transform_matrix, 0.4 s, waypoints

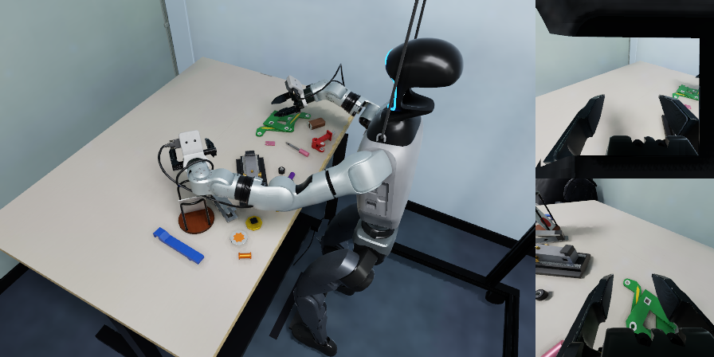R 402 -173 119, 74 55 -38, 63 -76 14, 54. L 457 190 203, 75 -65 -14, -65 -76 0, 82. Camera -94 711 843, 35 -59 -73, -86 -52 1
right matrix: 0.212 0.635 0.743 0.402 0.342 -0.760 0.552 -0.173 0.915 0.137 -0.379 0.119; gripper: 0.054
left matrix: 0.104 -0.654 0.750 0.457 -0.090 -0.757 -0.647 0.190 0.990 0.000 -0.138 0.203; gripper: 0.082

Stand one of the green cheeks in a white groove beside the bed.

right matrix: -0.042 0.790 0.612 0.399 0.679 -0.427 0.597 -0.182 0.733 0.440 -0.519 0.108; gripper: 0.052
